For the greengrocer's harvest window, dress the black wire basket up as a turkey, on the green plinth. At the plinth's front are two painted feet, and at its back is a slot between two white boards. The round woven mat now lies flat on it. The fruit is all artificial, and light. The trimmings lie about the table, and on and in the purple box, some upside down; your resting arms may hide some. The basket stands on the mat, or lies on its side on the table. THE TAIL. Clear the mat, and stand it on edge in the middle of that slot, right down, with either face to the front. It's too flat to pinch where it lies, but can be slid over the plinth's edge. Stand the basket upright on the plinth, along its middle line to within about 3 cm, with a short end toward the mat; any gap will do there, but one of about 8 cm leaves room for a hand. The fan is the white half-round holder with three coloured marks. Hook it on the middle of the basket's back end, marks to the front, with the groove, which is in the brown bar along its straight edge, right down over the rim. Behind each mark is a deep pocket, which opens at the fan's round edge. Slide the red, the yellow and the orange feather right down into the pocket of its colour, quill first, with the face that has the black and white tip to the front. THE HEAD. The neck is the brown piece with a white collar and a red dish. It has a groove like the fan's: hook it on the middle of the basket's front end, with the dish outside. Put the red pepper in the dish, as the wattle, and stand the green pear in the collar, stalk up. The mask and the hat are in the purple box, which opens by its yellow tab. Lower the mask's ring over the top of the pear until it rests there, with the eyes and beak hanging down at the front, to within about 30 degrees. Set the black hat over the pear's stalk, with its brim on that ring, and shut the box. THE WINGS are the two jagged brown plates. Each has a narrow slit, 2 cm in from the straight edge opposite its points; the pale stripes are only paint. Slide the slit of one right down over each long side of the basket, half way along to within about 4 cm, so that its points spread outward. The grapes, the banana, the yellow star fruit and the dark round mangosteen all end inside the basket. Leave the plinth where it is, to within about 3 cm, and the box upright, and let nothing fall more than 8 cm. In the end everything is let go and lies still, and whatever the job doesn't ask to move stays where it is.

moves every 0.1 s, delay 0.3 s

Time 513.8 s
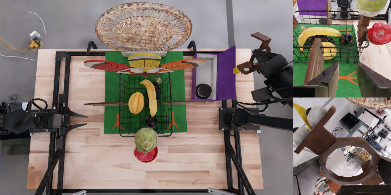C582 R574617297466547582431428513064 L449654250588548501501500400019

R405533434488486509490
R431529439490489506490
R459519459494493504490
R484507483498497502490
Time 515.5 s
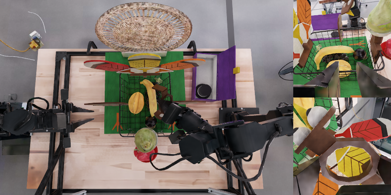C582 R518636265439554557440421511064 L464639256589542515506523403019

L557476519520493501500
L554483517518494502500
L548487514516494502500
L540492512514495502500
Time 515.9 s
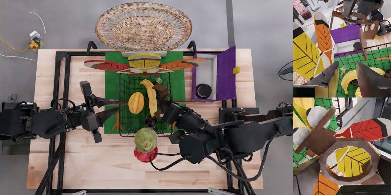C582 R518636265439554557440421511064 L485630263587538532512547412019

L530496509510496502500
L518499505506498501500
L507499501
L502500500
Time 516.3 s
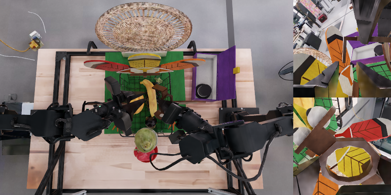C582 R518636265439554557440421511064 L503626269583533545515565425019

L500500500
hold
hold
hold
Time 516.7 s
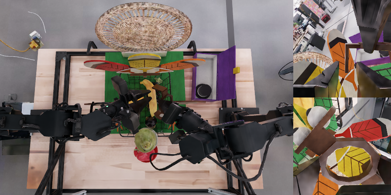C582 R518636265439554557440421511064 L506625270582531547516567428019

hold
L507503505499499500511
L513506509499499500511
L514506509499499499507
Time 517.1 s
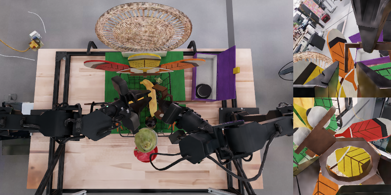C582 R518636265439554557440421511064 L506625270582532547516567428019

L511505507
L509503505
L508503504
L507502502
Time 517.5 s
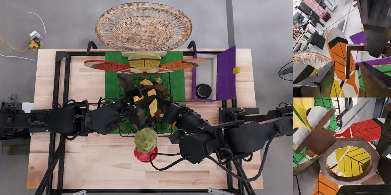C582 R518636265439554557440421511064 L510628273582532548517567427030

L506502502
L505501502
L505502503
L504502503
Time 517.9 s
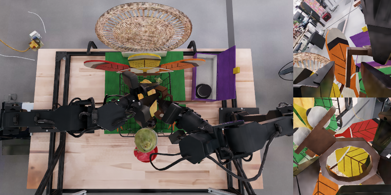C582 R518636265439554557440421511064 L513629275582532548518566427030

L504501503
L502500501
hold
hold
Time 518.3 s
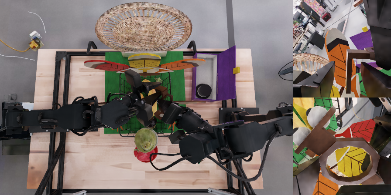C582 R518636265439554557440421511064 L515629276582532548518566427030

hold
L501501500499500500471
L501501499499500500471
L500500501500500500482
hold
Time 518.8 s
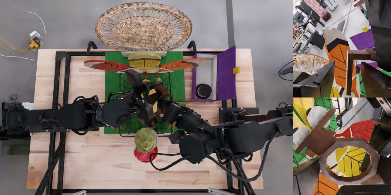C582 R518636265439554557440421511064 L515629276582532548518566427019

hold
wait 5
R500500500500500500517
R500500501500501500517
R500500500500500500515
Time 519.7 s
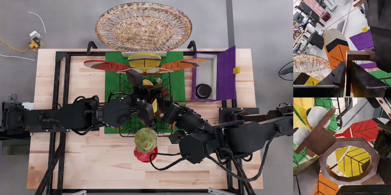C582 R518636265439554557440421511064 L515630276582532548517566427005

hold
hold
hold
hold
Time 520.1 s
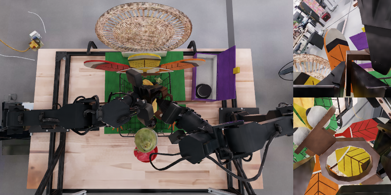C582 R518636265439554557440421511079 L515630276582532548517566427005

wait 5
R505496495
R516487484499500499500
R525479477
R523481481
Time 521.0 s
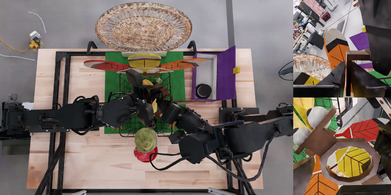C582 R518636264439554557440421510079 L515630276582532548517566427005

R510492491
R501499498
hold
hold
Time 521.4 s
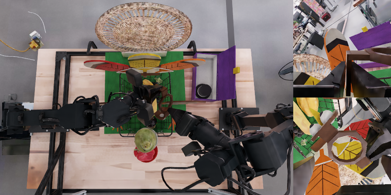C582 R526629258439555557440421511079 L515630276582532548517566427005

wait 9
R503502504499501500500
R510508516496504499500
R520518530492507496500
R532527540487511495500
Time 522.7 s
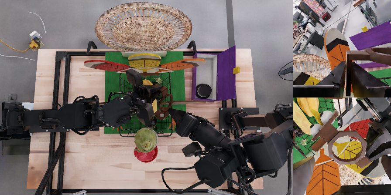C582 R526629258439555557439421511079 L515630276582532548517566427005

R541535543483514495500
R550540541481516496500
R555542533480516498500
R555542523479517499500
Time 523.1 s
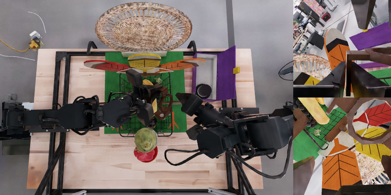C582 R538639273451568555438429533079 L515630276582532548517566427005

R550541513480516500500
R543535506483514502500
R532527502487511502500
R518516500492507502500
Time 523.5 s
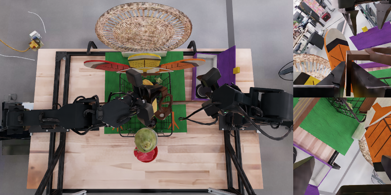C582 R557653283464581546447442562079 L515630276582532548517566427005

R507506499497503501500
R502502499
hold
hold
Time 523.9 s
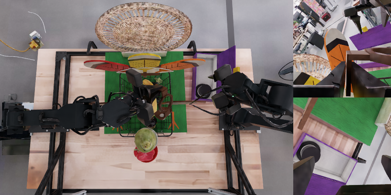C582 R569662284468587537458452577079 L515630276582532548517566427005

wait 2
R500505502498501500500
R502520507494505498500
R505539512489509497500
R509557515483514496500
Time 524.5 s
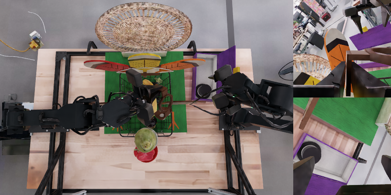C582 R569663284468587537458452577079 L515630276582532548517566427005

R515567516480518497500
R521570512478520499500
R524567506479520502500
R524558500481518503500
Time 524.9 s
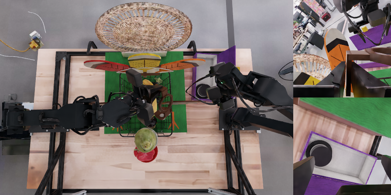C582 R572680289476594526470468590079 L515630276582532548517566427005

R520544496485515503500
R512526496490510503500
R505511498496504502500
R501502500
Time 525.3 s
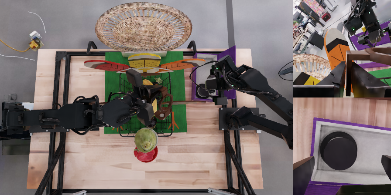C582 R582704290479598505496494600079 L515630276582532548517566427005

hold
hold
hold
hold
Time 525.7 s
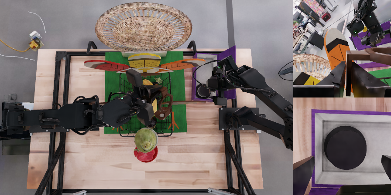C582 R584709290477597501503500600079 L515630276582532548517566427005

hold
L499491495497502496496
L498483490494504491496
L498476485491506488496
L498474482489507487496
L499476478488507488496
L500479474487507488496
L499486471487507489496
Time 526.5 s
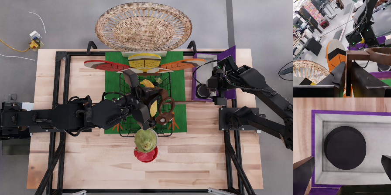C582 R584709290477597501503500600079 L515623272588526541520557421005

L497493469487507489496
L494504470487507490496
L491510471488508489496
L489518476490509489496
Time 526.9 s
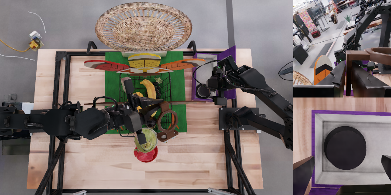C582 R584709290477597501503500600079 L514616260595515528520537409005

L489521481492509489496
L492515489495506493496
L494513494496505495496
L493513495497505494496
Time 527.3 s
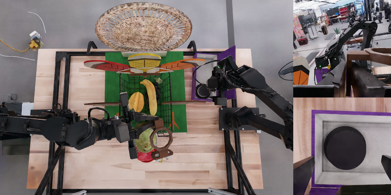C582 R584709290477597501503500600079 L511621250599505516515522404005

L494514495497505494496
L495511496497505495496
L497506498498503497496
L497506499499502498496
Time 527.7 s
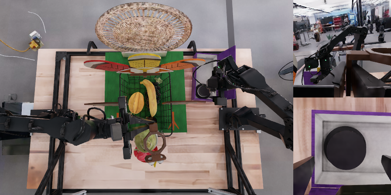C582 R584709290477597501503500600079 L508627247600496508509515401005

L497506499499502498496
L497506500
L498504499499502498496
L498504499499502498496
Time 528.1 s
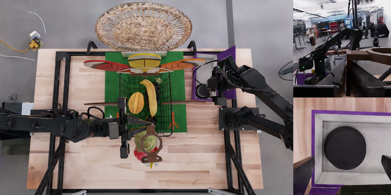C582 R584709290477597501503500600079 L507630246600492504505512401005

L498505499499502498496
L498505499499502498496
L499503499
hold
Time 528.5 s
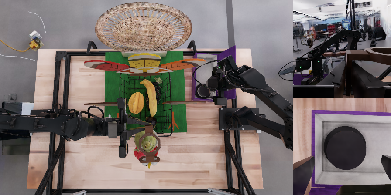C582 R584709290477597501503500600079 L506632246599490502503510401005

hold
hold
hold
hold
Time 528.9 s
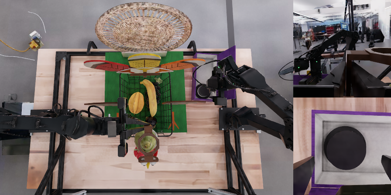C582 R584709290477597501503500600079 L506632246599489501502510401005

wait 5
L500511500501500501496
L499520500501500502496
L500521500
L501518500501500502496
L500515500
L500514500
L500510500
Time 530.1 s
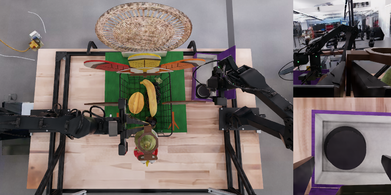C582 R584709290477597501503500600079 L506638246600490501502510401005

L500508500
L501508500
L501507500
L500506500
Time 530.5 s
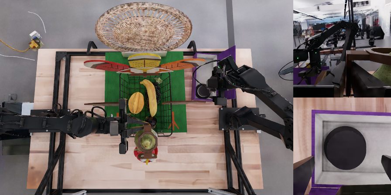C582 R584709290477597501503500600079 L505643246600491501502511401005

L500507499
L501507500
L501505501
L500504500
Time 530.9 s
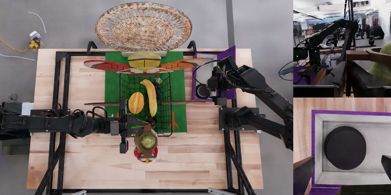C582 R584709290477597501503500600079 L505645246600491501502511401005

L500503499
L500504499
L501503500
L501503500
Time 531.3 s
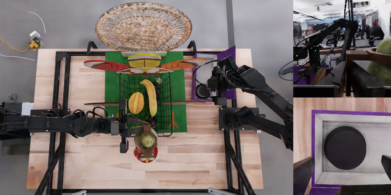C582 R584709290477597501502500600079 L505646246600490501502511401005

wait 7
L500501500500500500514
L500501501500500501508
L500501500500500501505
L499498499
L499497500
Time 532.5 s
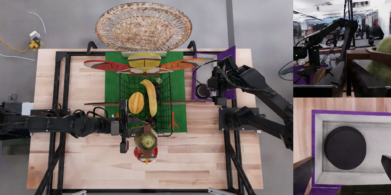C582 R584709290477597501502500600079 L506647246600492501502511401014

L500498500
hold
hold
hold
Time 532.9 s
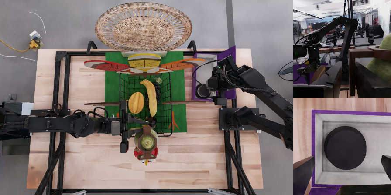C582 R584709290477597501502500600079 L506647246600492500501511401013

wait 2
L486502500
L472503500
L465506498500501501500
L466506495501501503500
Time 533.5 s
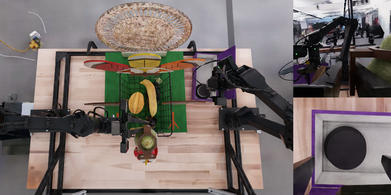C582 R584709290477597501502500600079 L504647246600492501501511401013

L474508484503501508500
L481510474504501511500
L486511469503501513500
L487512469503501513500
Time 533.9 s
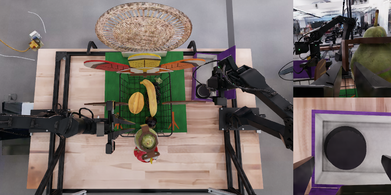C582 R584709290477597501502500600079 L492648244600495499500512401013

L489511468502501513500
L490512468502501513500
L491513467501502513500
L492514468501502513500
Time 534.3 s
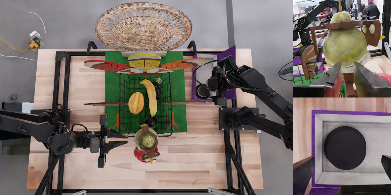C582 R584709290477597501502500600079 L486653231599512498495517402013

L493514468501501513500
L493516467501501514500
L493515467501502513500
L494515468501503513500
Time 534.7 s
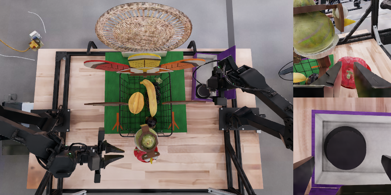C582 R584709290477597501502500600079 L483658218595530496490517402013

L495516468501503512500
L496517469501503512500
L497511480501502507500
L498509484501502506500
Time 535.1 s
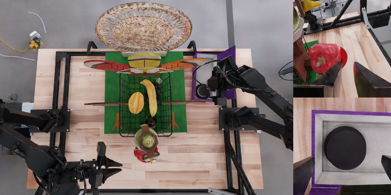C582 R584709290477597501502500600079 L480665204587549493483517403013

L499511483501503506500
L499511482502503507500
L499508488501502505500
L499506490501501504500
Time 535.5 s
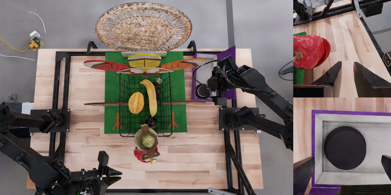C582 R584709290477597501502500600079 L479669197582556492479516403013

L500506490501501503500
L500504492501501503500
L500504494
L500503495500501502500
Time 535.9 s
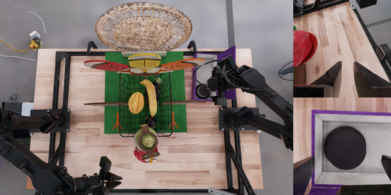C582 R584709290477597501502500600079 L479672192578562491476516404013

L500504496
L500503495500501502500
L500503495
L500503495501501501500
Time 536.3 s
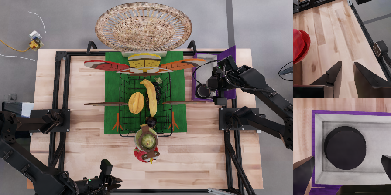C582 R584709290477597501502500600079 L479674189575565490474516405013

L500502497
hold
hold
hold
